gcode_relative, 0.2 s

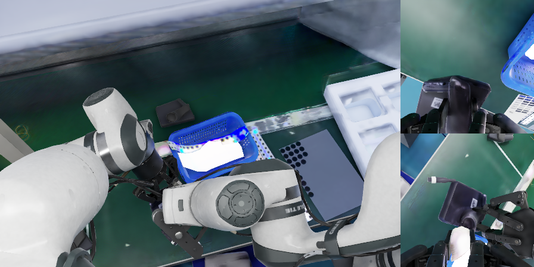R 274 106 229, 34 19 -92, 76 52 38, 27. L 331 141 152, -39 -24 -89, 53 -85 0, 37. Camera 37 141 1045, 44 -13 -89, -29 -96 0

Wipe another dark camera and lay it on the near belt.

T1 G91 G1 X-1.1 Y-16.5 Z-22.8 A-3.1 B1.9 C-0.6 S0.0
T2 G91 G1 X1.5 Y26.2 Z-1.5 A0.0 B0.0 C0.0 S0.0
